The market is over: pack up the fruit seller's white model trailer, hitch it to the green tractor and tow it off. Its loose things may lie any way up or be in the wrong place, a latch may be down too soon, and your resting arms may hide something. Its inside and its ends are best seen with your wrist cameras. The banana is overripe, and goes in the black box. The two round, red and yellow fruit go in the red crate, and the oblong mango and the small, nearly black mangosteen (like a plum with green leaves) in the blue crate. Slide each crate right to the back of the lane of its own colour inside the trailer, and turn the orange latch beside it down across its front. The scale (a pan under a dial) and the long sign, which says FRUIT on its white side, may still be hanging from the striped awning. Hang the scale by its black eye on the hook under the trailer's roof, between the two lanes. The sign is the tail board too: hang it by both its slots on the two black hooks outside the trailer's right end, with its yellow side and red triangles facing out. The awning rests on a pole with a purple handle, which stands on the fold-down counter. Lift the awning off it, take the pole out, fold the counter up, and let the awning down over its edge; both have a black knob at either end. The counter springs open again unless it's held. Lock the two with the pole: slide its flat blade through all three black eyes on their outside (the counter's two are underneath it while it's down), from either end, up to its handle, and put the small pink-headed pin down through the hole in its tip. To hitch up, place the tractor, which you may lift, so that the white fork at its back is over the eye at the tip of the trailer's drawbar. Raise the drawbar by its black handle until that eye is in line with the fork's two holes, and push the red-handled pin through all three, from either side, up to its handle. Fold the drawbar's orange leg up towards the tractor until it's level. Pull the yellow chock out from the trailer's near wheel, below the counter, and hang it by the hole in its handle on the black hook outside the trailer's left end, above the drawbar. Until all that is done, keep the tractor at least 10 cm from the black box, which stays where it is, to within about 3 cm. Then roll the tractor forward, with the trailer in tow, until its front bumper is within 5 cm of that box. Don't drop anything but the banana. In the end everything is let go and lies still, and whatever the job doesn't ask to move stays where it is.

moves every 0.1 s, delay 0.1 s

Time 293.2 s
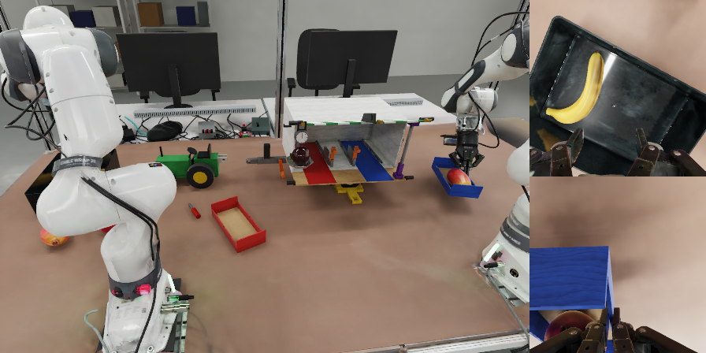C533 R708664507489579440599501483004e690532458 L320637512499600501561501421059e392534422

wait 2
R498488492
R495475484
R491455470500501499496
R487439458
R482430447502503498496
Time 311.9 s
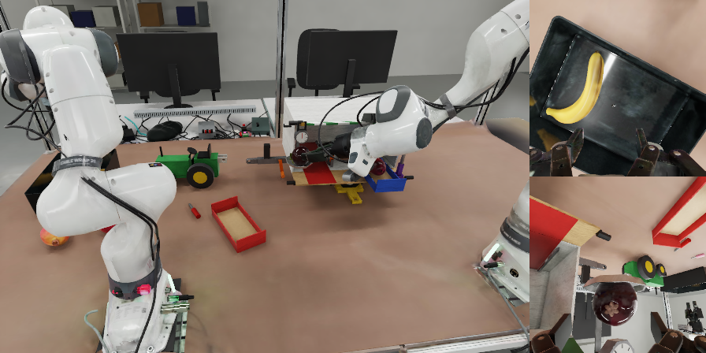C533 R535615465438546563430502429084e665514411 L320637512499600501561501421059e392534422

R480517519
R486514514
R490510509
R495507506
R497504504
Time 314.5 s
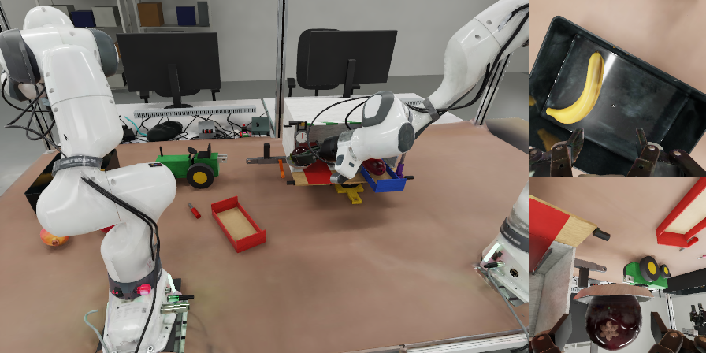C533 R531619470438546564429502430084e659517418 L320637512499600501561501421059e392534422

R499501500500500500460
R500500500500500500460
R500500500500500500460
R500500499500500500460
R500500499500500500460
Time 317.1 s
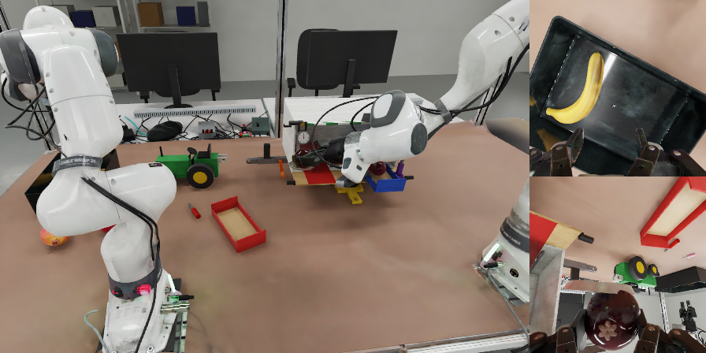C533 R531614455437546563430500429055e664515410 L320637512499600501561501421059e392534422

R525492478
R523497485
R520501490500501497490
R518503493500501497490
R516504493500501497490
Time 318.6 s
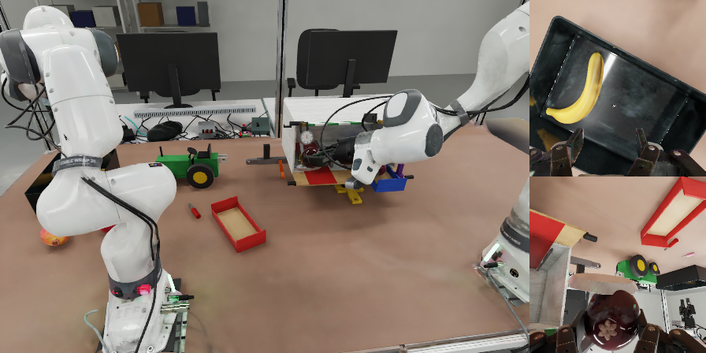C533 R537611450438545565428502430055e669513404 L320637512499600501561501421059e392534422

R504504497
R502504498
R501504498
R501504498
R501504498
R501504498
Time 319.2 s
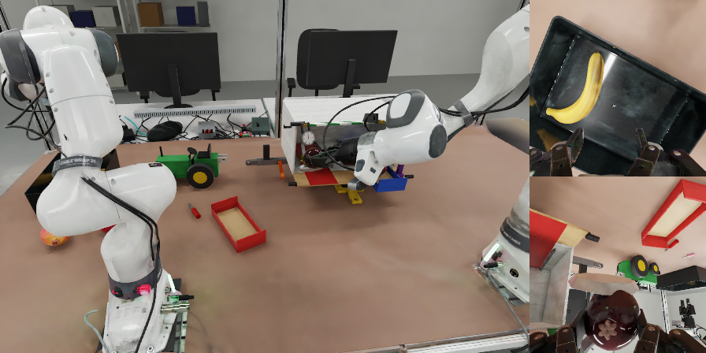C533 R537611450438545565428503430055e670513402 L320637512499600501561501421059e392534422

R501504499
R500503499
R500502500
hold
hold
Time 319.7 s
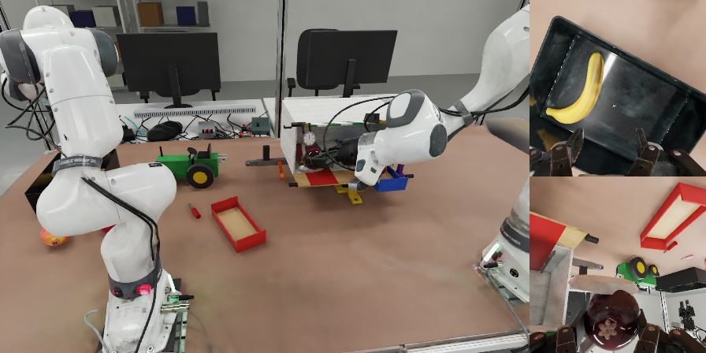C533 R538612450438546564429502430055e670513402 L320637512499600501561501421059e392534422

R500498502
R499496503
R499493504
R498490506
R498490506
R498490506
R498491506
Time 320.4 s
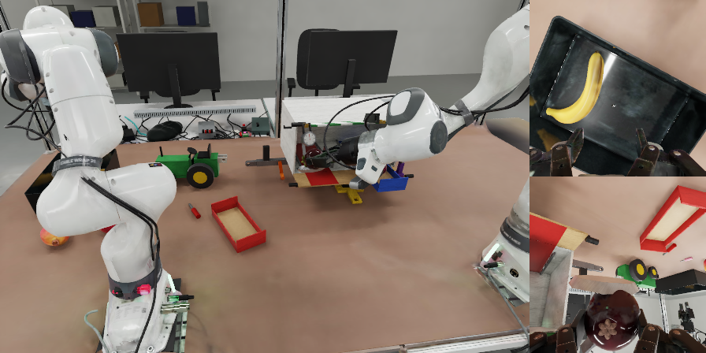C533 R538611449439548563429502429055e671513402 L320637512499600501561501421059e392534422

R498491506
R498491507
R498491507
R498491507
R498491507
R498491507
R497491506
R497491506
R497492505
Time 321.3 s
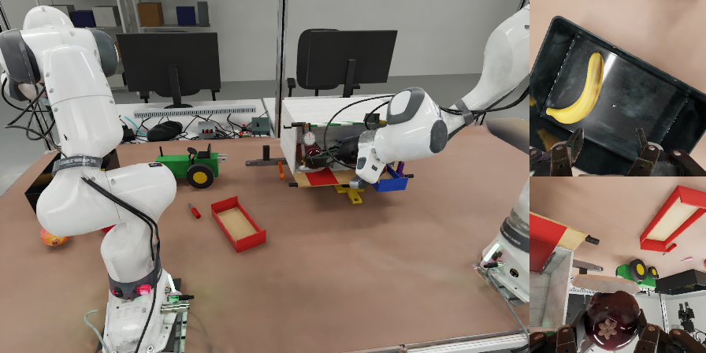C533 R538611450439547563429502429055e671513402 L320637512499600501561501421059e392534422

R497492505
R497493505
R497493505
R497493505
R497493505
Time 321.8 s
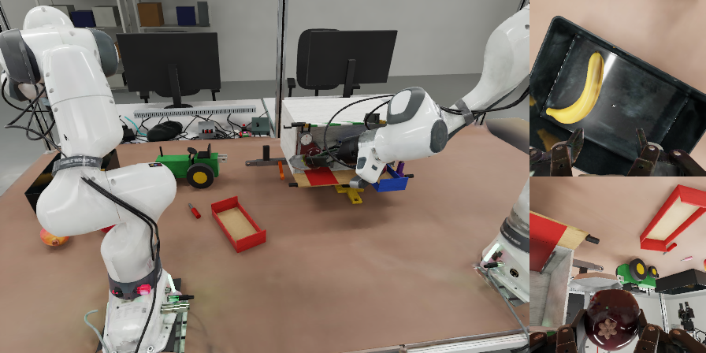C533 R538611450438547563429502429055e671513402 L320637512499600501561501421059e392534422

R497493505
R497493505
R497495503
R498497502
hold
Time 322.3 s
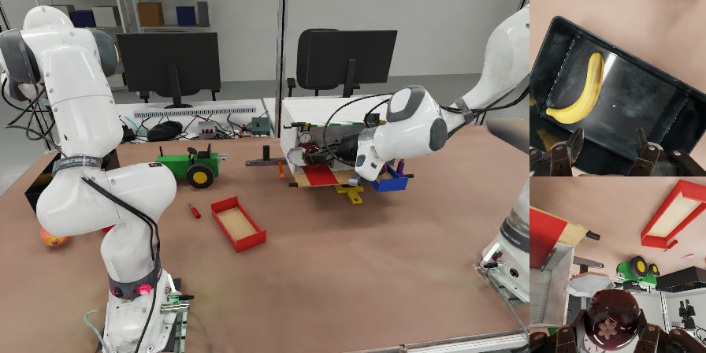C533 R538609451438546564429502430055e671513402 L320637512499600501561501421059e392534422

hold
hold
hold
hold
hold
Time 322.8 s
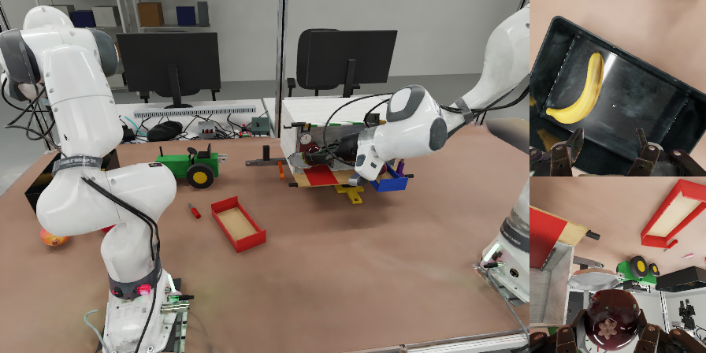C533 R538609451438546564429502430055e671513402 L320637512499600501561501421059e392534422

hold
hold
hold
hold
hold
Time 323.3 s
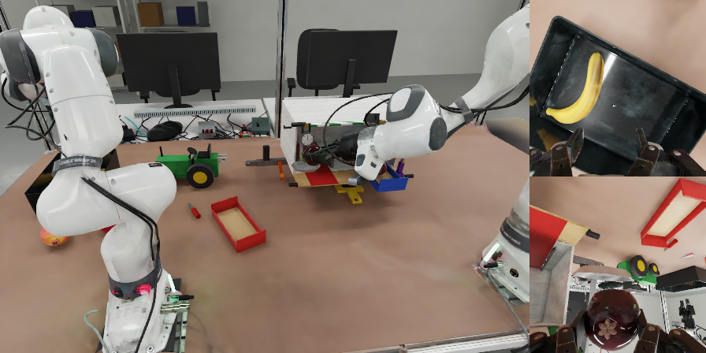C533 R537609451438546564429502430055e671513402 L320637512499600501561501421059e392534422

hold
hold
hold
hold
hold
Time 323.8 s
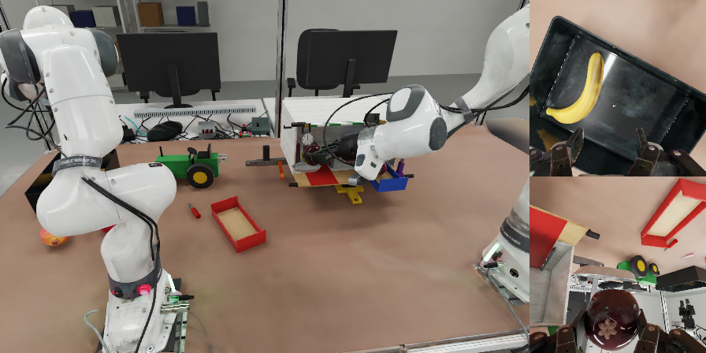C533 R537609451438546564429502430055e671513402 L320637512499600501561501421059e392534422

hold
hold
hold
hold
hold
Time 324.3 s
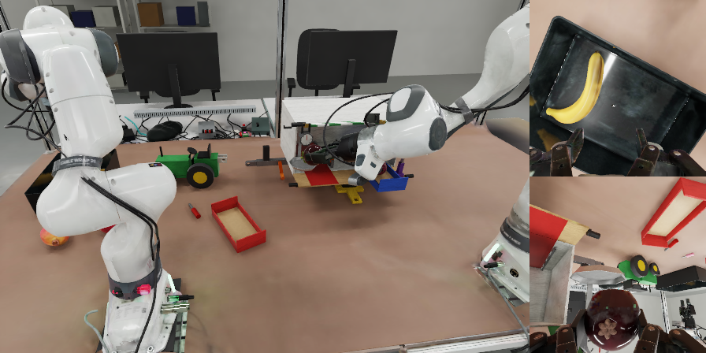C533 R538609451438546564429502430055e671513402 L320637512499600501561501421059e392534422

hold
hold
hold
hold
hold
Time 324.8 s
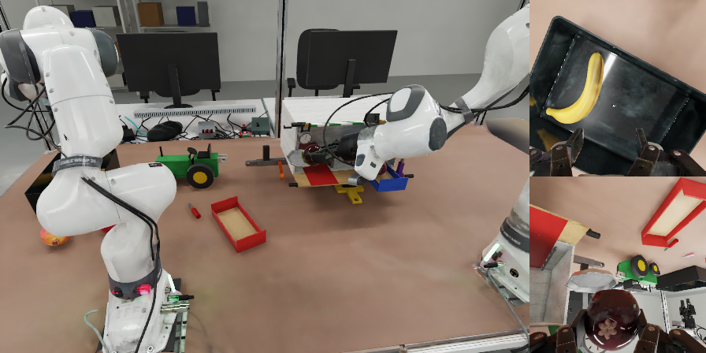C533 R538609451438546564429502430055e671513402 L320637512499600501561501421059e392534422

hold
hold
hold
hold
hold
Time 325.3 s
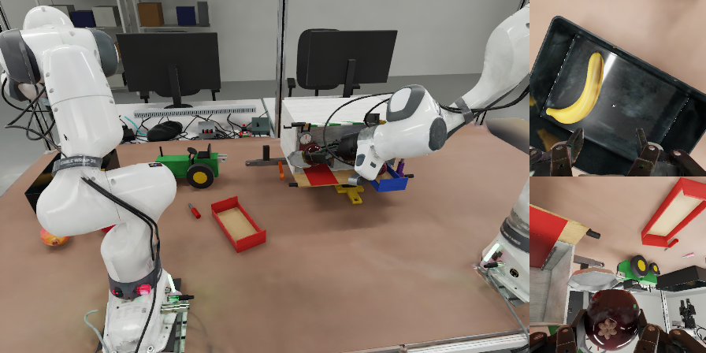C533 R537609451438546564429502430055e671513402 L320637512499600501561501421059e392534422

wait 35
R502499489
R503498477
R507498474500502500490
R513498476500504500490
R526501490500508500490
R537502503501512500490
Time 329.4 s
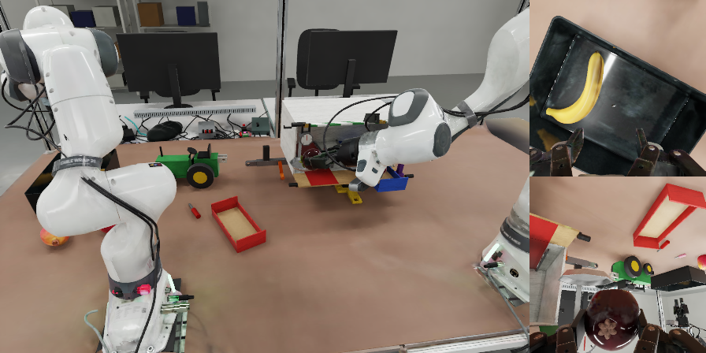C533 R536609443438546564429501430055e672513400 L320637512499600501561501421059e392534422

R545502512501515501490
R549500514501516501490
R548498512501515502490
R546496511500514503490
R551497513499517503490
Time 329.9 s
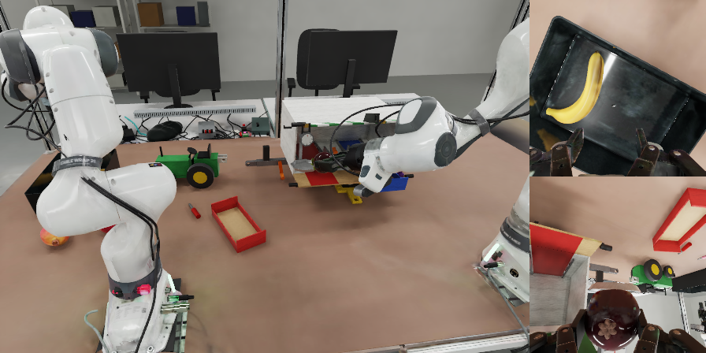C533 R547613447449546573419503441055e674513397 L320637512499600501561501421059e392534422

R558499516498520504490
R570502521495524504490
R580505524493527504490
R588506527488529503490
R593506529485530502490
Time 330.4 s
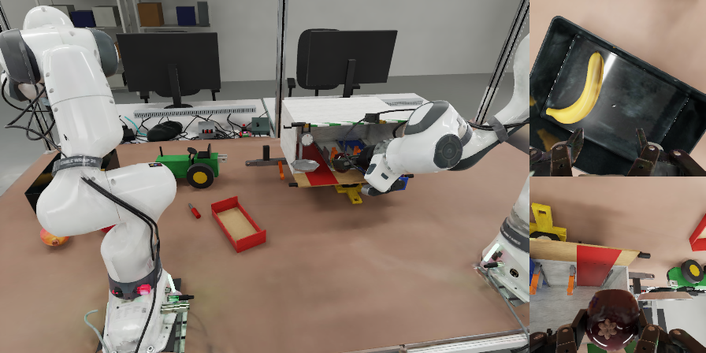C533 R567618455470552580406498466055e682513393 L320637512499600501561501421059e392534422

R593505529482527500490
R590504527479525499490
R580504522478520498490
R570505516478516498490
R556504510480512499490
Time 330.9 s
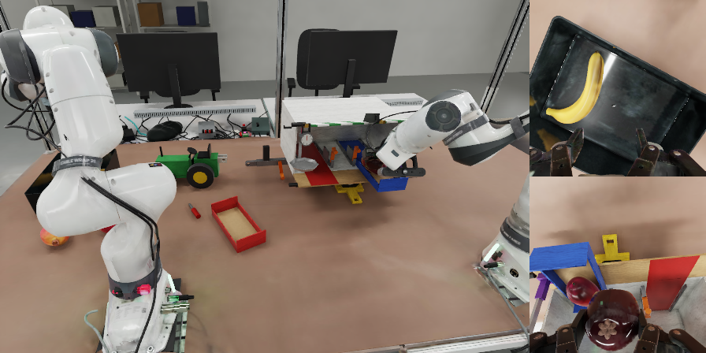C533 R597622467499572569400499499055e694513389 L320637512499600501561501421059e392534422

R547504506483509499490
R535508504487506500490
R526512504491504501490
R518517504494503502490
R512522506495502502490
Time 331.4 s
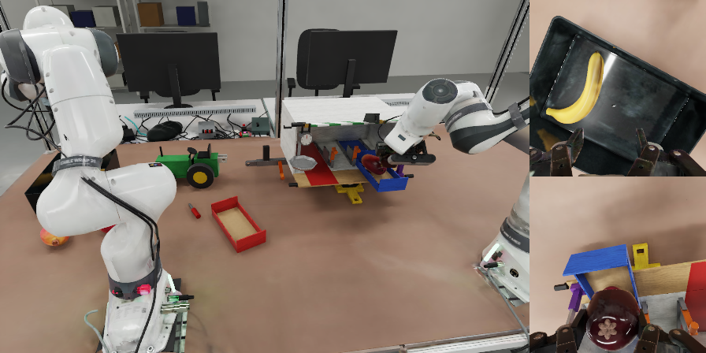C533 R609626472507581558400503507055e698514390 L320637512499600501561501421059e392534422

R506526510496501503490
R504529515497500503490
R502531518498500503490
R501533518498501503490
R500533515498502503490
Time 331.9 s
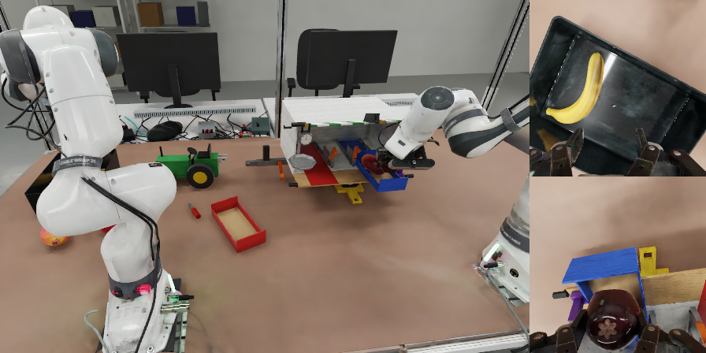C533 R611634476506582556400504506055e693513394 L320637512499600501561501421059e392534422

R499533513498502503490
R497531510499502503490
R496530508499502503490
R495522504499502504490
R494513502499502504490
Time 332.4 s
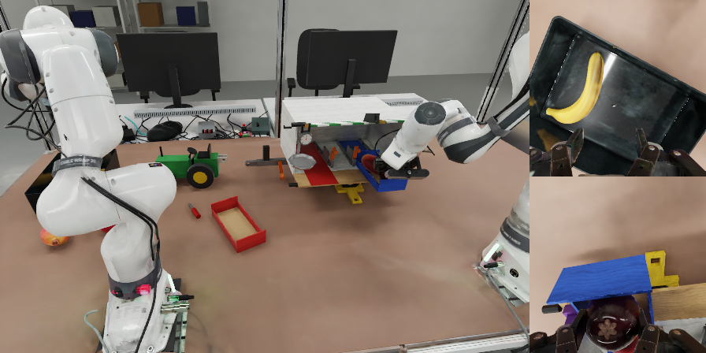C533 R613645480507583556400504506055e684512401 L320637512499600501561501421059e392534422

R494505500499502504490
R496503499499502504490
R497503499499502504490
R497503499499502504490
R497503499499502504514
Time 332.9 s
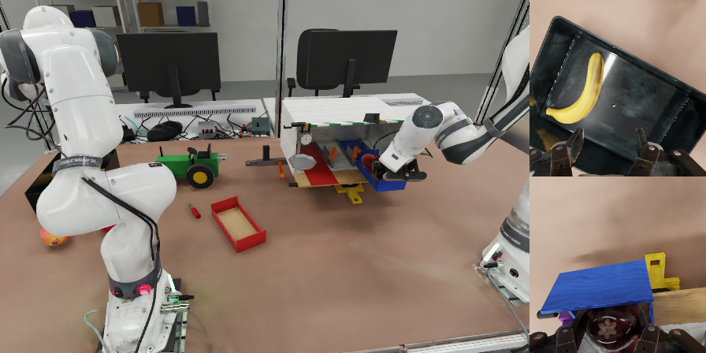C533 R612646481507582556400504507055e682512403 L320637512499600501561501421059e392534422

R497503499499502503512
R497503499499502503512
R497503499499502503507
R497503499499502503500
R497502499499502504500
